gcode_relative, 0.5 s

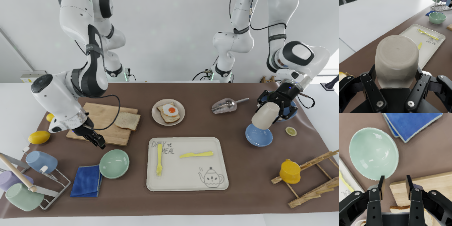R 667 -330 128, 15 20 -97, -49 -84 -24, 39. L 599 392 230, 56 -64 -53, -75 -66 -1, 75. Camera 981 -35 795, -59 3 -81, 3 100 1

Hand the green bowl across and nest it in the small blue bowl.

T1 G91 G1 X0.7 Y2.7 Z-11.3 A-0.1 B-0.1 C0.1 S40.1
T2 G91 G1 X42.1 Y137.0 Z6.2 A0.2 B0.1 C15.1 S34.5
